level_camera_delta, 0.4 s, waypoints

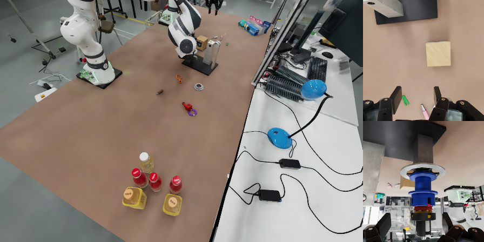R 109 557 1062, 16 39 90, -98 0 18, 83. L 276 478 1362, 12 99 -2, -79 10 61, 54. Camera 767, 5 83 56, 100 -6 0

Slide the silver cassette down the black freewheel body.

R531569393439497506501 L500500500500500500501
